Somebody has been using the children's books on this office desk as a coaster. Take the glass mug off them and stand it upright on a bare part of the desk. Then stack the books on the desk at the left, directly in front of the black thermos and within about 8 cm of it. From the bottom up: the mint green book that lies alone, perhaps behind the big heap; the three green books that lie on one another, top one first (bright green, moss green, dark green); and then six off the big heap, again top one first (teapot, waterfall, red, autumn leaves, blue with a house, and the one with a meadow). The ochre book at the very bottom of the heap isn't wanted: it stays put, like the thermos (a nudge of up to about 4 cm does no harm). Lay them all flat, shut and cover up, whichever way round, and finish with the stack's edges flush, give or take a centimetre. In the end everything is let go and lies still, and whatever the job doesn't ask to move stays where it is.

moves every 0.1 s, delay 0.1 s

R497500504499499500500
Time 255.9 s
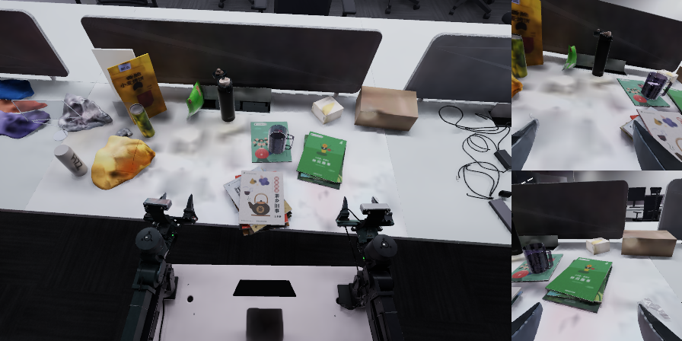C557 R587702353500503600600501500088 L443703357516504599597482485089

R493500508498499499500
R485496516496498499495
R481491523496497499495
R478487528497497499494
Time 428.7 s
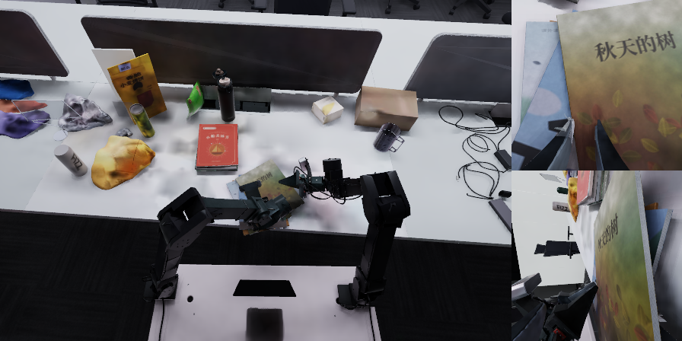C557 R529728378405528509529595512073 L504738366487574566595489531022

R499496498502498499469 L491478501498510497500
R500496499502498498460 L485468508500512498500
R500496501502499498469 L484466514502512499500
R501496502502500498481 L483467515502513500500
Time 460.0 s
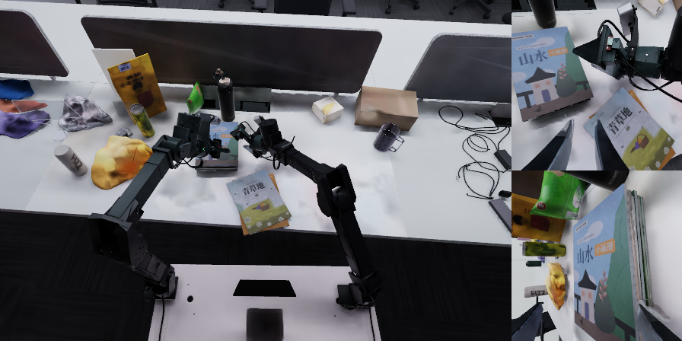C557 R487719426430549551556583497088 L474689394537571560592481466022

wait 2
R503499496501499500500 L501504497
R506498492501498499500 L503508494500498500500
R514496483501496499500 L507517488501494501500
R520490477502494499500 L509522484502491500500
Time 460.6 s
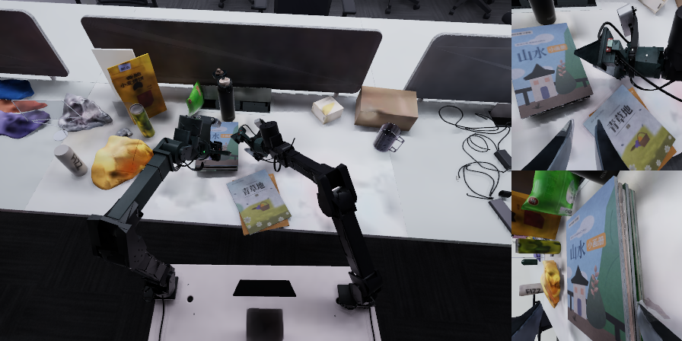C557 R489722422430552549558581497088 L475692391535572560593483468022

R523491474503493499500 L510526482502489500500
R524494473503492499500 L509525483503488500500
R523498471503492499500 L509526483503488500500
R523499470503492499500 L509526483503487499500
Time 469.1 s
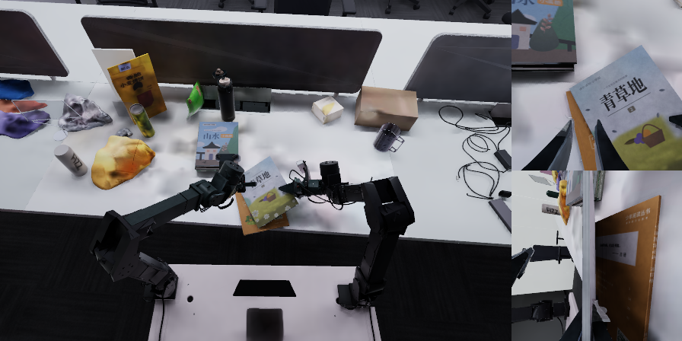C557 R527729375408536515538591515005 L487709379521569569598482488022

R500494501 L485480512499508502500
R500489500 L483477515498509502500
R499485500 L479471520499509501500
R498486499 L485481513499507502500
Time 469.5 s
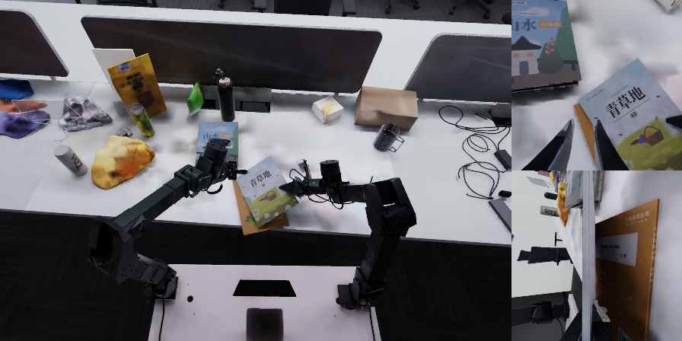C557 R527726376409537517540591514005 L481699386529569566596481478022

R498475499 L483480514498509502500
R498463498 L478472520498511501500
R498462498 L479473519499509501500
R498471497 L487485510499507502500
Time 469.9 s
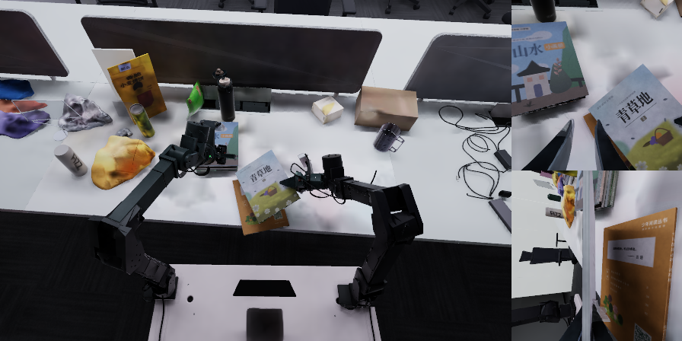C557 R527716377409537518540590516005 L475689394536570562593481469022

R498487496498498502496 L495497500498505502500
R498493497 L496499499
R498495498 L497499499
R498495498 L497499500
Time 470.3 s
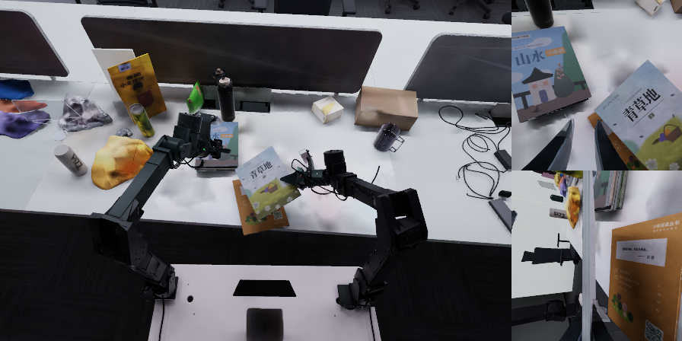C557 R527714376409538517540591514005 L475689394538571559591481465022

R498495498 L497499500
R498496498 L497499500
R498497498 L497499500
R499498499 L497499501
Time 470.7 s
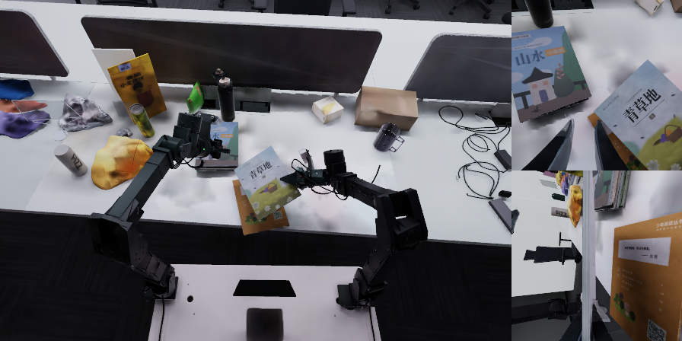C557 R527713376408536516538591514005 L474689394538571559591481464022

L498500501
hold
hold
hold
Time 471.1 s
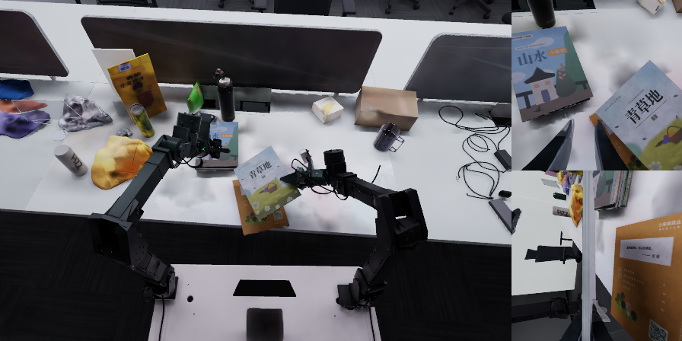C557 R527712376408536516538591515005 L474689394537571559592481465022

hold
R497499503
R493499507500501500496
R485499515499504501496
R480501522498506501496
R477503529499508501496
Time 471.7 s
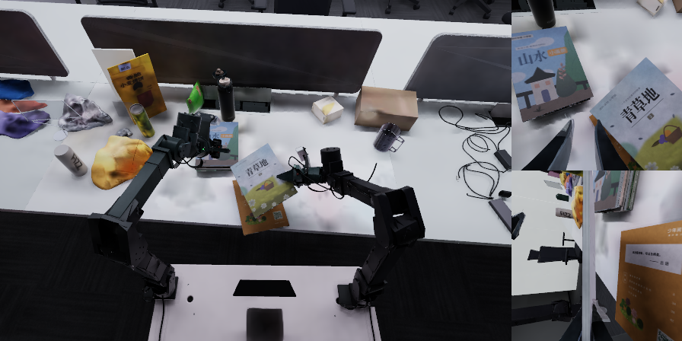C557 R521711379407534517536592513005 L474689394537571559592482465022

R477504531499509501496
R476505532499509501496
R476504532499509502496
R476504532500509502496
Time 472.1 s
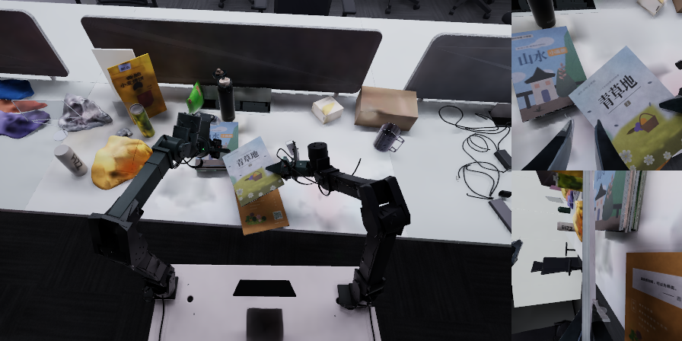C557 R512713389408532523534593509005 L474689394537571559592482465022

R476504532500510502496
R476504533500510501496
R476503533500510501496
R476503533501510502496
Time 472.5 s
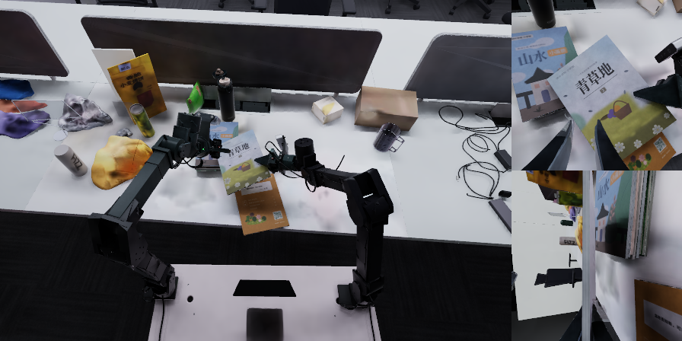C557 R502714399409530529533594505005 L474689394537571560592482465022

R476504533501510502496
R476503533501510502496
R476502533500510502496
R476502533501511502496
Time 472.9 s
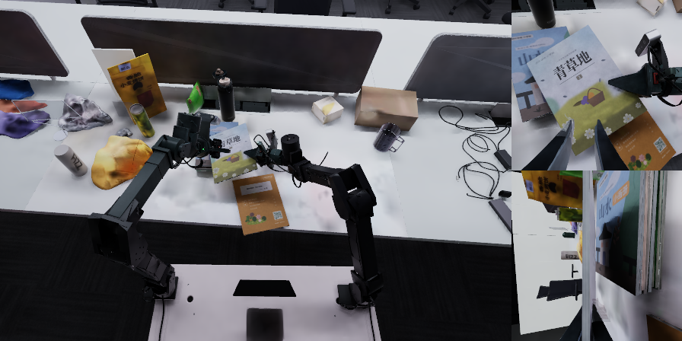C557 R492716410411527536530595502005 L474689394537571560592482465022

R477504532501511502496
R487503523501508501496
R490503521501507501496
R490501522501508502496
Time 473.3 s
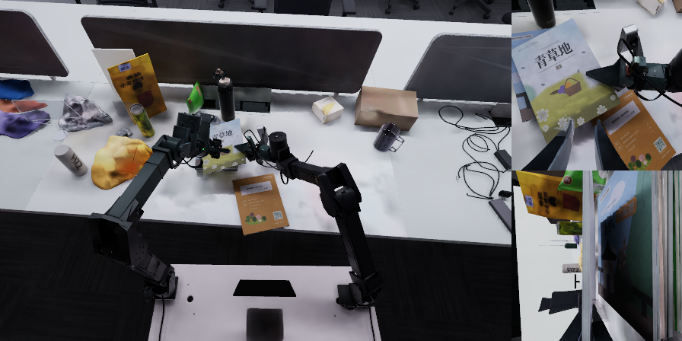C557 R485718417412526541528596500005 L474689394537571560592482465022

R489503521501508501496
R491503516501507501496
R493501515501506501496
R496500515502506500496
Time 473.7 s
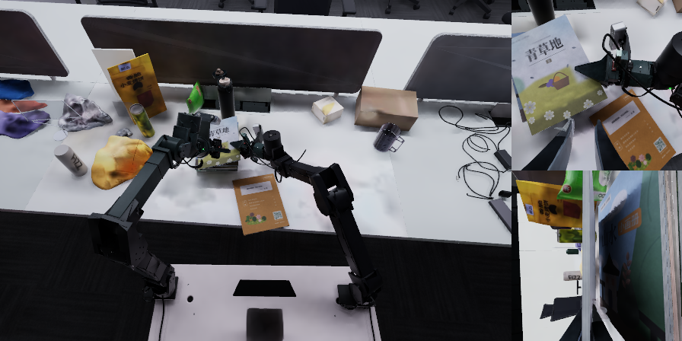C557 R480720421414524544526596498005 L474689394537571559592482465022

R497501514502506500496
R497501512501506500496
R497501512501506500496
R497500512501505500496
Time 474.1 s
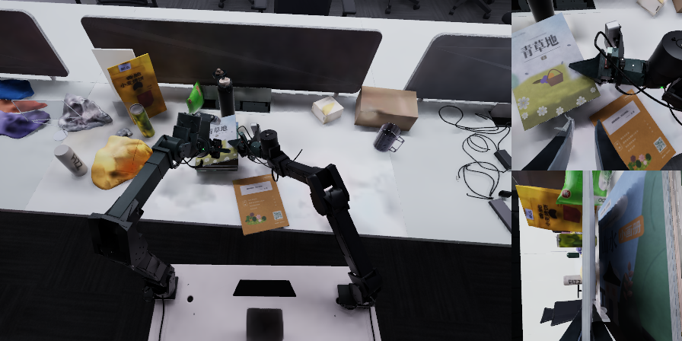C557 R478721424415524546526597498005 L474689394537571559592482465022

R499499511502505500496
R500500510501505500496
R501499508501505500496
R502498507501505500496
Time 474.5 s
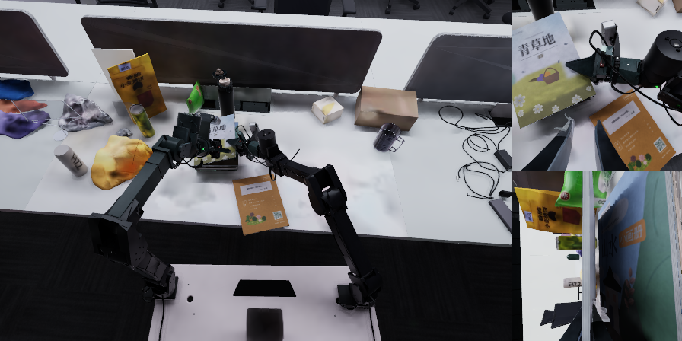C557 R477721425415524547526597497005 L474689394537571559592482465022

R502498507502504500496
R502498507502504500496
R503498507502504500496
R502497505502503500496
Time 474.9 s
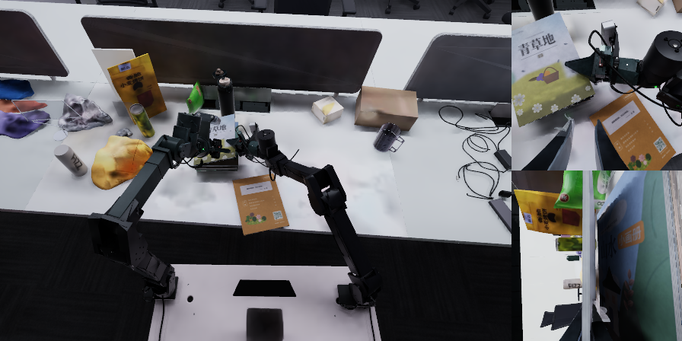C557 R477721426416524548526597497005 L474689394537571559592482465022

R501497503
R500498502
R500498501
hold
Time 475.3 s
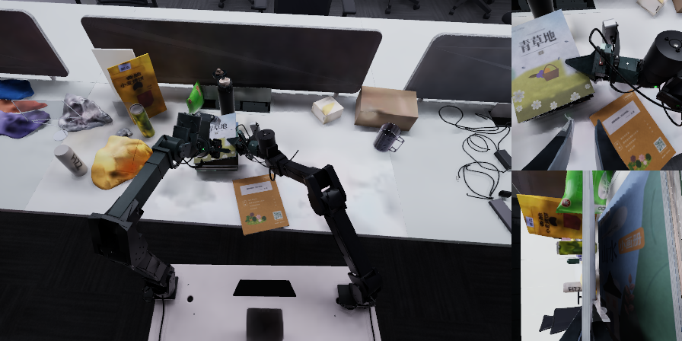C557 R477721427417523550526597498005 L474689394537571559592482465022

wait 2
R499501499500501500496
R499503498
R499505498
R499506498499501500496
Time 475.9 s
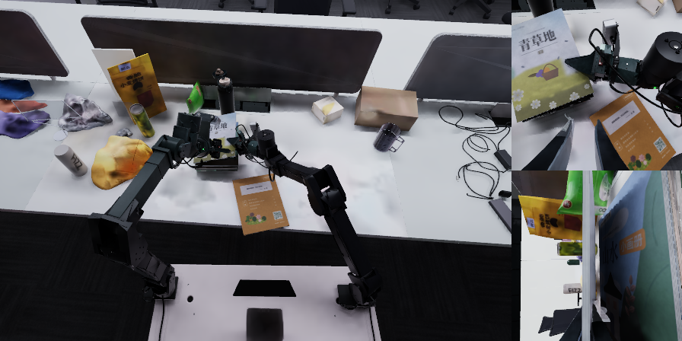C557 R477721426417523551526597498005 L474689394537571560592482465022

R499506499
R500508499
R500507498499500500506
R500505499
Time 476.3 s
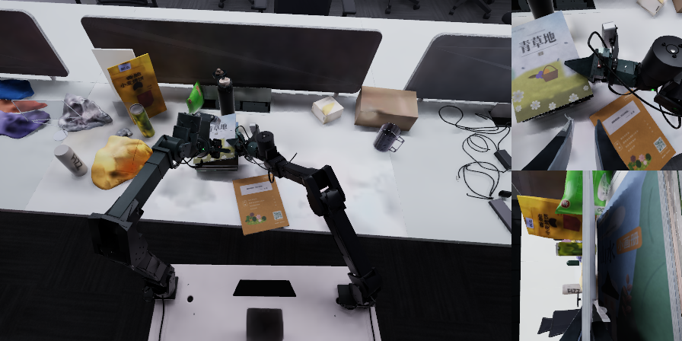C557 R477722426417523552526597498005 L474689394537571560592482465022

R499502499499500497514
R499500499499500495512
R498501499498500491535
R499501499498501489527
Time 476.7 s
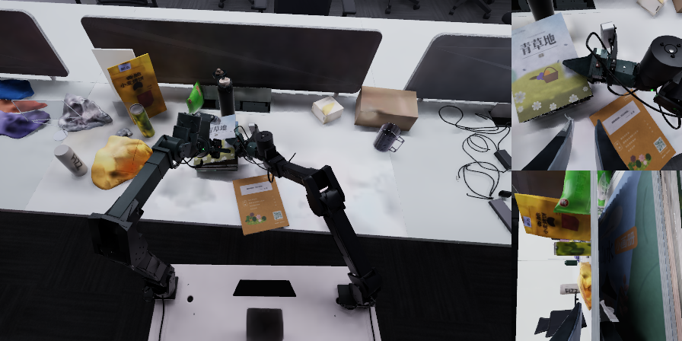C557 R476723426418526551530595499028 L474689394537571560592482465022

R499498499498501487540
R499498498498500487529
R501501498498500487533
R502503498497501487519
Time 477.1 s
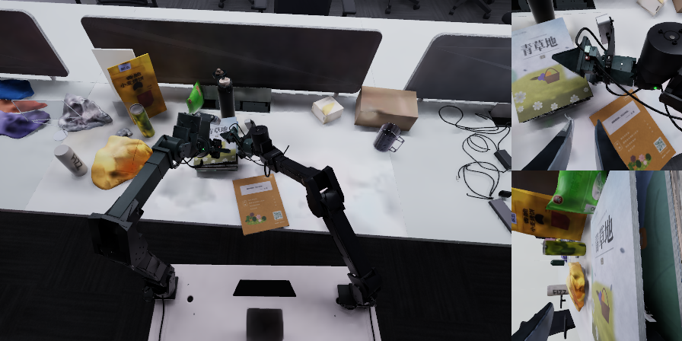C557 R475720427422537551542591499077 L474689394537571560592482465022

R505505498497501489510
R508506498498500491500
R516509498497500492500
R521506499498501493500
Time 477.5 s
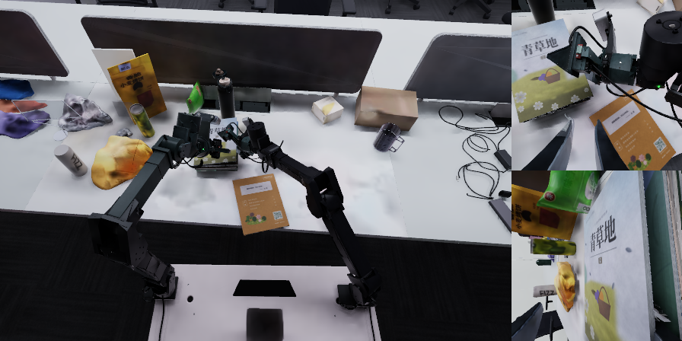C557 R476721426426545551551586499087 L474689394537571560592482465022

R524503499498501494500
R522503499498501495500
R517503498498500496500
R516497497498500498500
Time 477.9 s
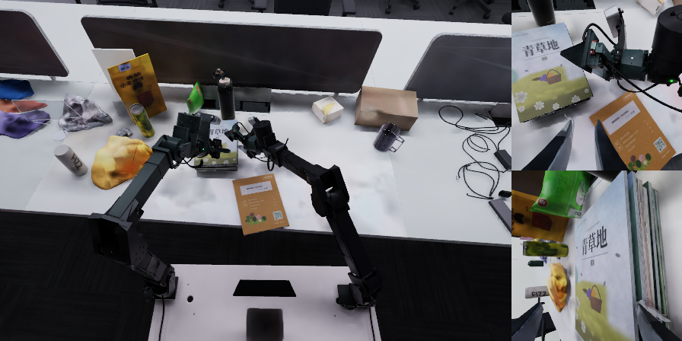C557 R483720427429547552555584499087 L474689394537571560592482465022

R518492495497500498500
R513495495497500499500
R508501496497500498500
R504509495496499498500
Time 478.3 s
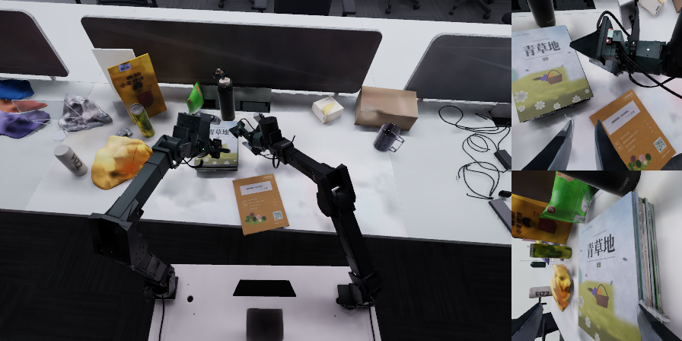C557 R487716427429546553554584500087 L474689394537571560592482465022

R503510495496499498500
R502510495496499498500
R503510496496500498500
R503508496497500498500
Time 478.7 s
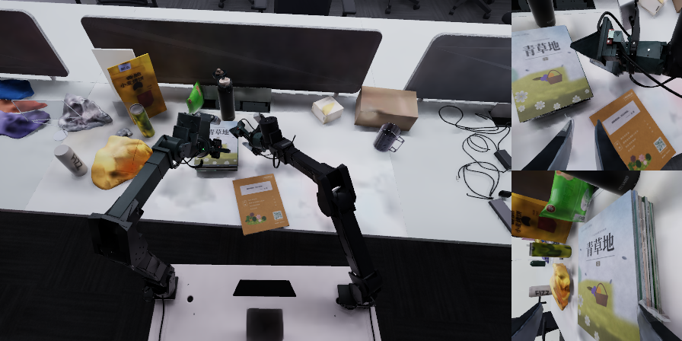C557 R487717426429548552555584499087 L474689394537571560592482465022

R502505498
R501502499
hold
hold
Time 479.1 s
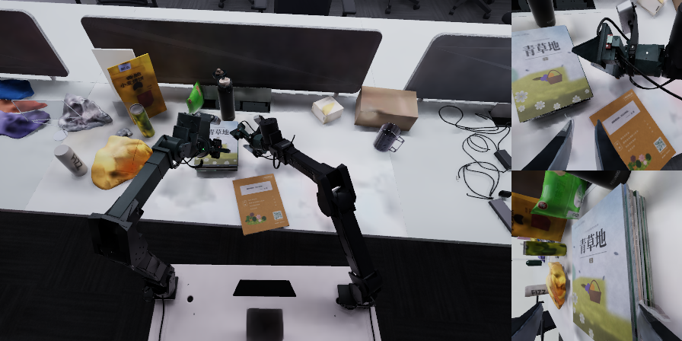C557 R487719426429549551556583497087 L474689394537571560592482465022

R506494495 L498497497500500500506
R512489491 L497495493500500500506
R519480486 L495493489500500500524
R523476483 L493493487499500500521
R522476483 L493493486499500500512
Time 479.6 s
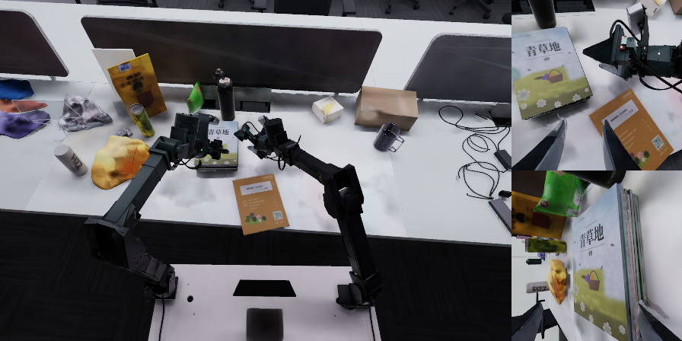C557 R494714420430550550556582496087 L473686391537571560592482465046

R522476483 L494493486499500500524
R522478481 L494493486499500500523
R521480482 L494494487498500500514
R517486486 L495496489
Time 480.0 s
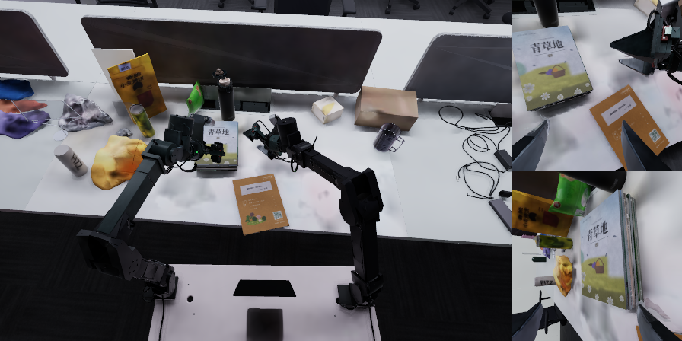C557 R502704413429549551556583498087 L470682386537571561592481466070

R513491488 L496497491499501500516
R511494490 L497496492500501500516
R509494491 L498497493499501500509
R508495493 L498499494
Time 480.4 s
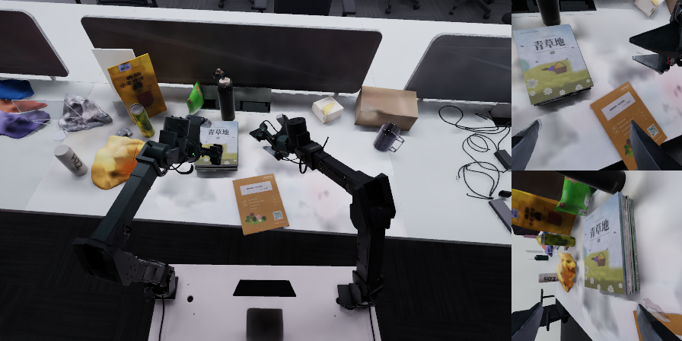C557 R507700410429549551555583498087 L469681384537571561592481466085

R506496494 L498499495
R505497495 L499497496
R505498495 L499497496
R504499496 L499498497
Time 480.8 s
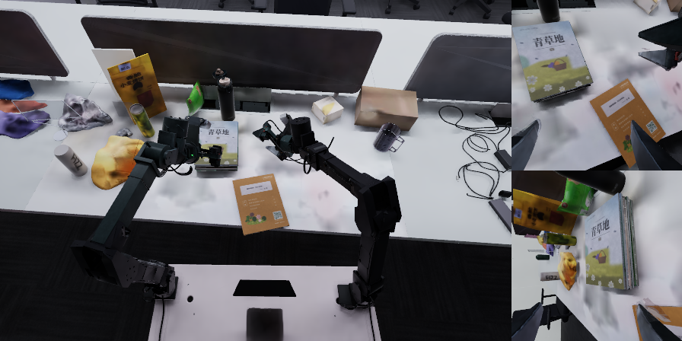C557 R509698408429549551555583498087 L468680383537571560592481466085

R504499496 L499498497
R504498496 L499498497
R502500497 L499499498
hold
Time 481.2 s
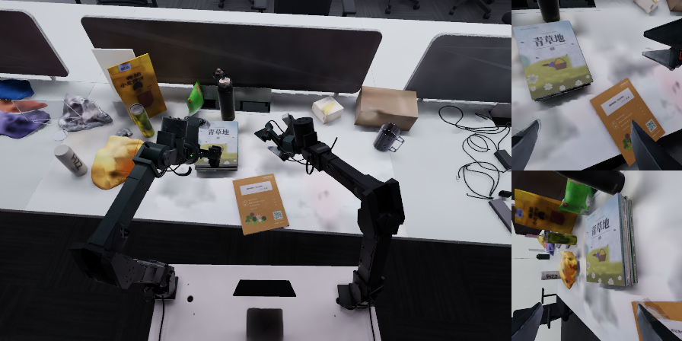C557 R511697407429549551555583498087 L468680382537571560592481466085

R500502499
hold
R500502499
hold
hold
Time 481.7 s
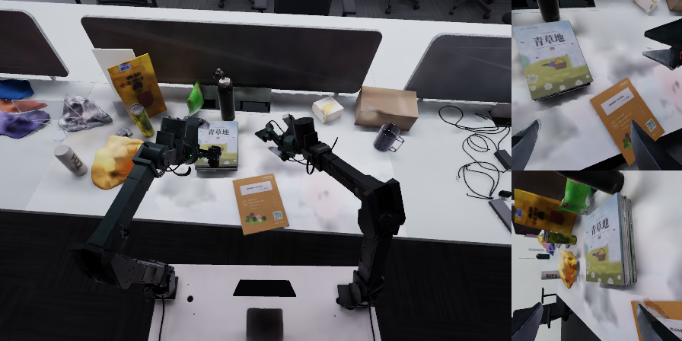C557 R511697406429549551556583497087 L468680382537571559592481465085

hold
hold
hold
hold
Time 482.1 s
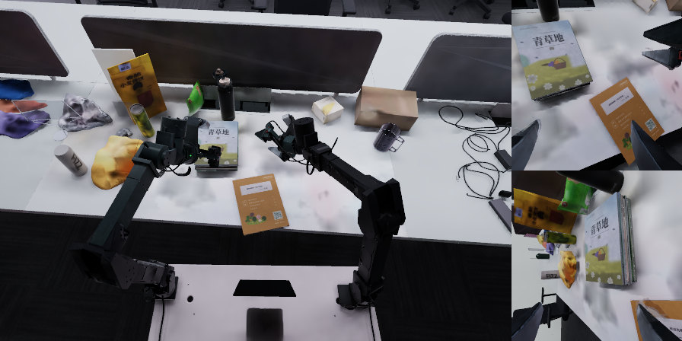C557 R511697406429549551556583497087 L468680382537571559592481465085

hold
hold
hold
hold
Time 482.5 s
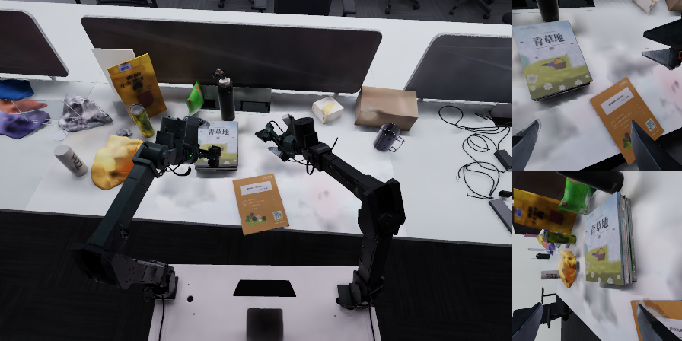C557 R511698406429549551556583497087 L468680382537571559592481465085

hold
hold
hold
hold
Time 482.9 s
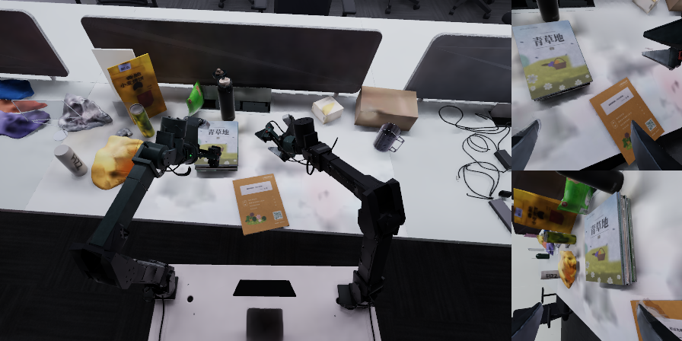C557 R511698406429549551556583497087 L468680382537571559592481465085

done
